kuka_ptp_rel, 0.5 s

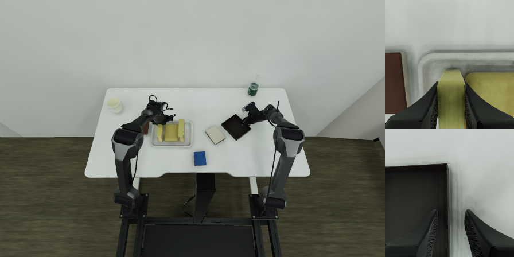R joints -7 126 -82 36 40 -69, 473 -275 24, 31 35 -88, 61 -79 -10, 34. L joints -15 118 -83 8 48 -20, 433 217 54, 21 3 -98, 2 -100 -3, 26. Camera -161 32 1033, 50 0 -87, 1 -100 1

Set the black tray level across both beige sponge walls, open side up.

R: PTP_REL {A1 0.03, A2 -0.06, A3 0.15, A4 0.09, A5 -0.08, A6 -0.09}
R: GRIP(33.4)
L: PTP_REL {A1 0.03, A2 -0.09, A3 0.18, A4 0.01, A5 -0.10, A6 0.01}
L: GRIP(0.0)
